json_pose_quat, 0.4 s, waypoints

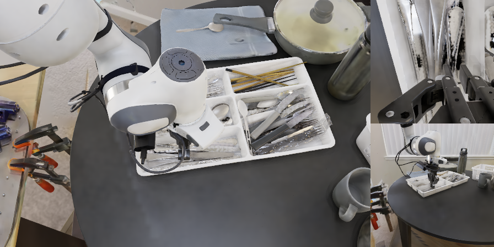R 522 65 34, -1 2 -100, 6 100 2, 17. Camera 517 -243 766, 1 45 -89, 100 -6 -2
{"arm": {"position": [0.522, 0.065, 0.034], "rotation": [0.005, -0.031, -0.999, -0.009], "gripper": 0.017}}

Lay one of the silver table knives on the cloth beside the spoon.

{"arm": {"position": [0.529, 0.066, 0.026], "rotation": [0.003, -0.032, -0.999, -0.006], "gripper": 0.018}}
